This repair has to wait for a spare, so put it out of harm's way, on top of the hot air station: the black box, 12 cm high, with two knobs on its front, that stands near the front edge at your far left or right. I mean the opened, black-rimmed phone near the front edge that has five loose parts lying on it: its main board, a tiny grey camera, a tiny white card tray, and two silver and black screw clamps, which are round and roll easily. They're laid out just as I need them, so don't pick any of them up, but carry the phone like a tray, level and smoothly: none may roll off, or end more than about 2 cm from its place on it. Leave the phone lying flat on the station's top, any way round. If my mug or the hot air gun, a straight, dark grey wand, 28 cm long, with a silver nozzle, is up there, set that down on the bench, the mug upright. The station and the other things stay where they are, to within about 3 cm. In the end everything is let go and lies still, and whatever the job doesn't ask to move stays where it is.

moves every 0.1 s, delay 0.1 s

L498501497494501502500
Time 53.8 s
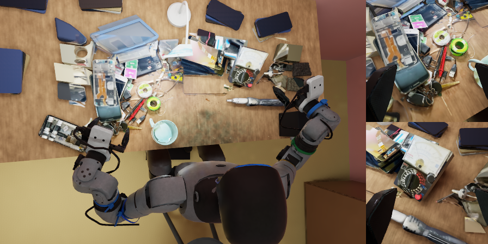C579 R619672289467560573592505538082e623667225 L484674256531559575593496465082e483669194

L495502494488502503500
L490505489478503504500
L486507486473502504500
L479511486470501501500
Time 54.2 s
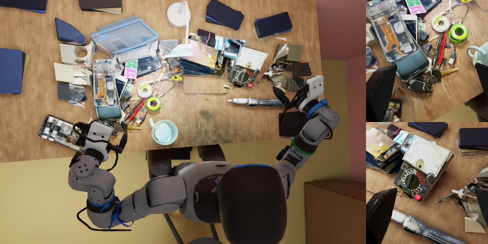C579 R619672289467560573592505538082e623667225 L482675252530576558592493461082e478661194

L474514487471498498500e484452507
L467517491476495493500e489462508
L468518495483492488500
L465518503494488486500
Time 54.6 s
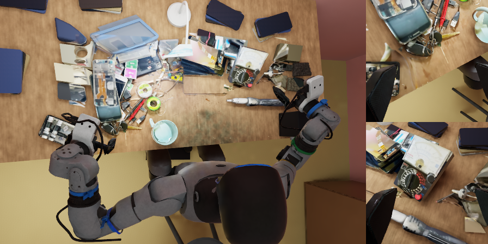C579 R619672289467560573592505538082e623667225 L472681248534589532592476470082e473648197

L465520504498486486500
L465522506506483487500
L464523507510481488500e499507508
L465523508515478492500e501512503
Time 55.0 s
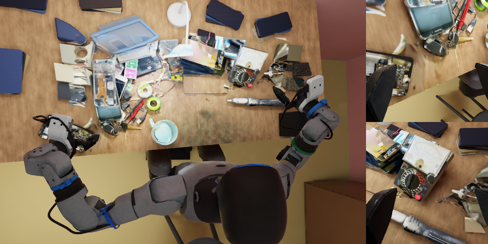C579 R619672289467560573592505538082e623667225 L458691249540580545591460490082e473651200

L465520509517476495500
L469516512519474501500
L469515510517472505500
L473510509515471509500
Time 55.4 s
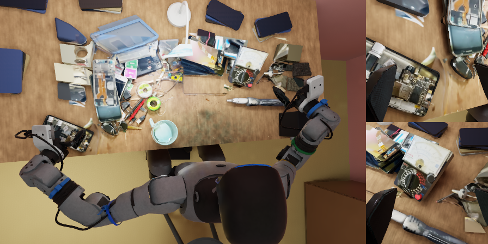C579 R619672289467560573592505538082e623667225 L449699251524570567591459510082e475658199

L476504511513471512500
L480500509508472513500
L482497506505472513500
L485495503501474513500
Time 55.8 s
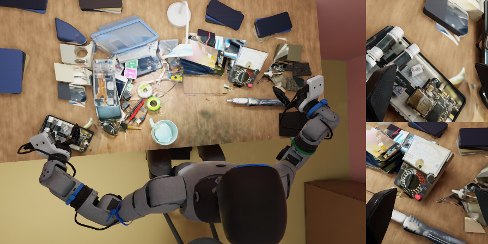C579 R619672289467560573592505538082e623667225 L442704253489564576587469539082e482669196

L487494501499474512500
L490493499496475510500
L492494496494475508500
L494494493491475507500
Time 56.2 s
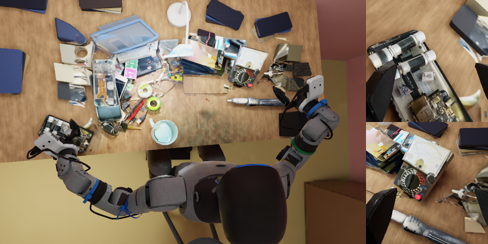C579 R619672289467560573592505538082e623667225 L439704253460564565572479566082e489678200

L496495492489476506500
L497496489487476504500
L498498487486477502500
L499501486486480501500
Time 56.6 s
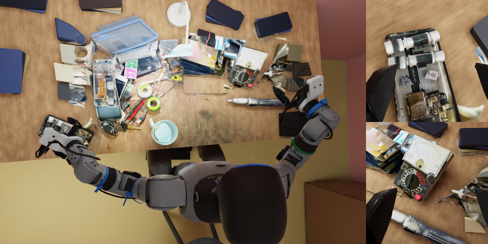C579 R619672289467560573592505538082e623667225 L439704251442571539548491587082e494684212

L500504487487484501500
L499502491492491501500
L498499496496496502500
L498496499
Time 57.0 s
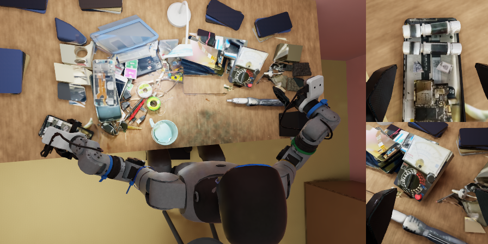C579 R619672289467560573592505538082e623667225 L439706248439575526538499592082e496685218

L499496501
L499496503
L499495503
L499496503
L499496502
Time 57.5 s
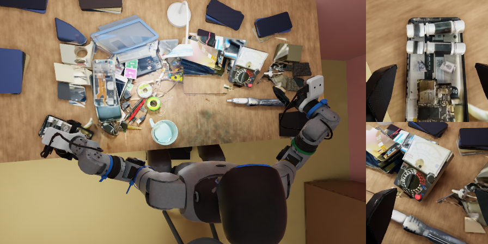C579 R619672289467560573592505538082e623667225 L439706248438574525538500593082e496685218

L499498501
hold
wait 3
L500502499502501499500
L500505499504501498500
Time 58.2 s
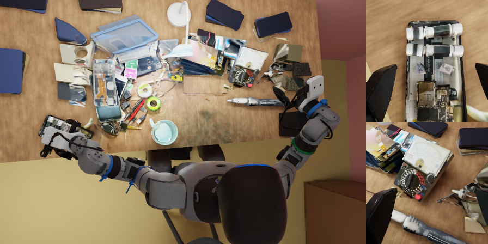C579 R619672289467560573592505538082e623667225 L439705248437574525538500593082e496685217

L500507499507501497500
L501509500508501496500
L503513500508501495500
L503515501507501496500
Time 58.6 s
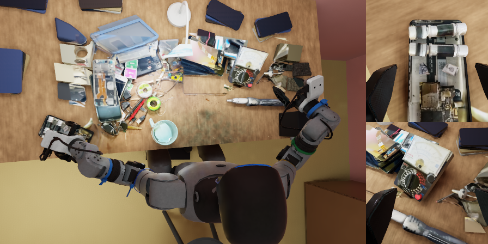C579 R619672289467560573592505538082e623667225 L438707247439573531539494592082e497685215

L502515501505500497500
L501514501503500498500
L502512502e501500491
L503510501e500500492
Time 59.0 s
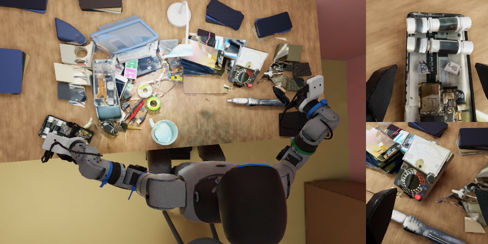C579 R619672289467560573592505538082e623667225 L438712247440572534539489592082e498686212

L505507505
L504503507
L504505504498500499500
L503506502495500500500
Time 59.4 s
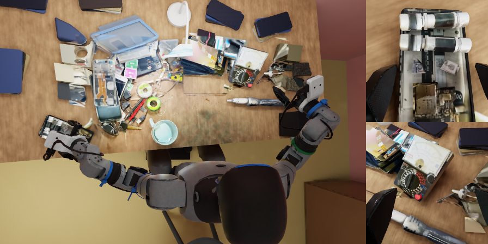C579 R619672289467560573592505538082e623667225 L439712249440572534540490591082e498686211

L502508499492499502500
L502508498490499503500
L501506498493500502500
L502505499496500500500
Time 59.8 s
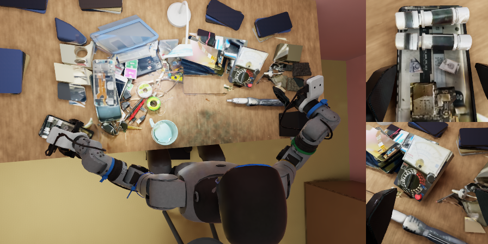C579 R619672289467560573592505538082e623667225 L439714249438573528540499592082e498686212

L502504499
L501503499
L501503499
L501503499
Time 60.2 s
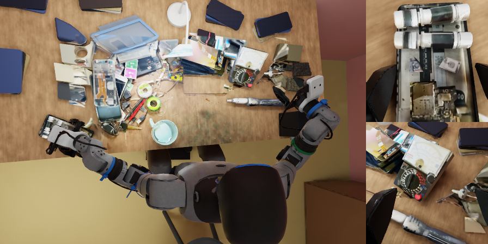C579 R619672289467560573592505538082e623667225 L440715249438574527540500592082e498686213

L501502499
hold
hold
L500501499500500500478
L500500499500500500478
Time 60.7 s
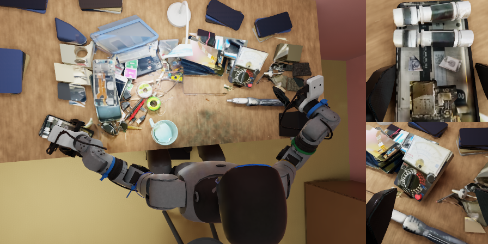C579 R619672289467560573592505538082e623667225 L440715249438574526540501592077e498686213

L500500500500500500483
L500500499500500500483
L500497499500500500483
L500495500
L500488500
L499481501
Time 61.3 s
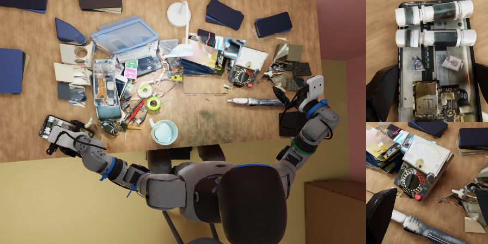C579 R619672289467560573592505538082e623667225 L440714248439575525540501592077e498686213

L498480502
L497482502
L498488502
L497491503
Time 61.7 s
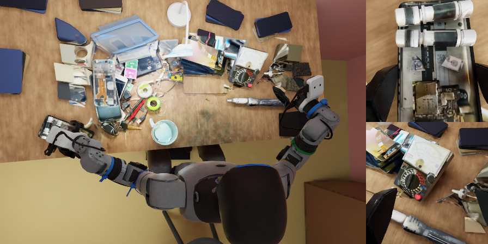C579 R619672289467560573592505538082e623667225 L441711248439576525539501592077e498686215

L497492504502500502490
L497493503502500502490
L497493503e497499497
L497493503
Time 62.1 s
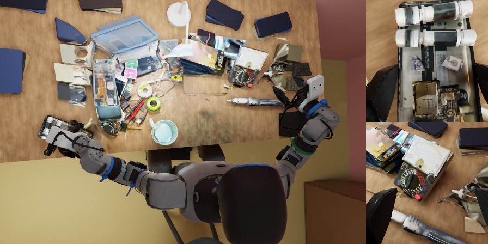C579 R619672289467560573592505538082e623667225 L440710248439575525539501592077e497685215

L498495504
L499498503
hold
hold
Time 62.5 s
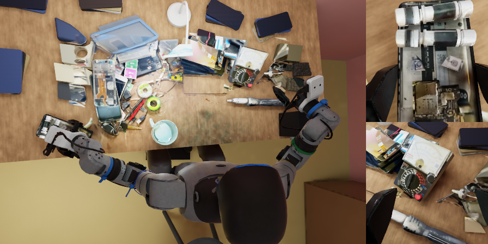C579 R619672289467560573592505538082e623667225 L440709249438574526539500592077e497685214

hold
hold
hold
L498500498500502500490
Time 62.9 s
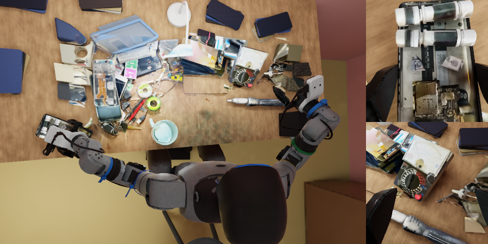C579 R619672289467560573592505538082e623667225 L440709249438574526539500592077e496685214

L496499496500504500490
L497499497500511500490
L499499501501518500490
L506497508501522499490
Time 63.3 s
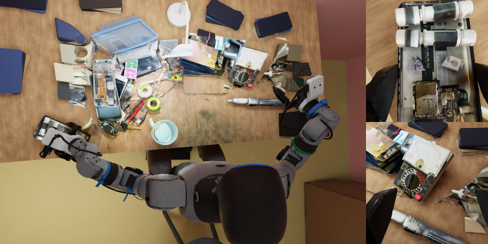C579 R619672289467560573592505538082e623667225 L438708246440574531549503587077e493683209

L512494515502524499490
L520491521502525498490e486486482
L524488522502525499490
L530485526502525499490
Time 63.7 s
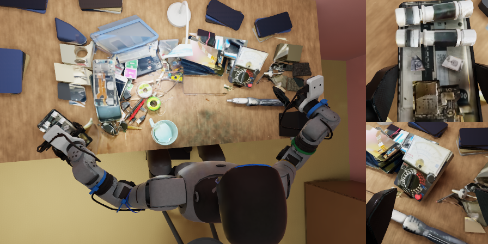C579 R619672289467560573592505538082e623667225 L443706252453575547573502569077e488678201

L533485526502524499490
L535484525501525500490
L537485524501525499490e487486499
L539485524501525499490
